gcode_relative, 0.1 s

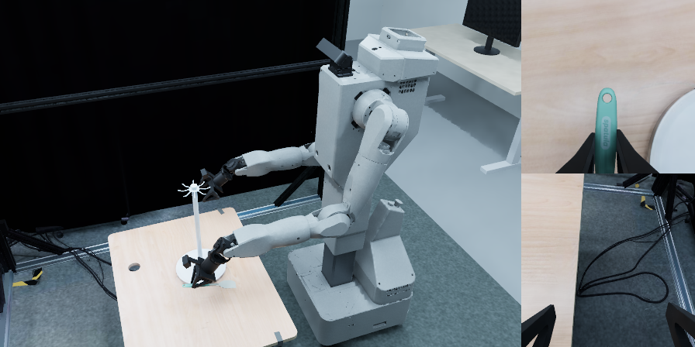R 605 -299 92, 78 -9 -61, 0 -99 14, 89. L 760 232 72, 60 -7 -79, -11 -99 0, 17. Base. Camera 923 1507 1447, -26 -78 -56, -95 32 0

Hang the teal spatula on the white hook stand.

T2 G91 G1 X-15.1 Y-2.7 Z13.3 A-0.3 B-2.2 C-0.1 S0.0
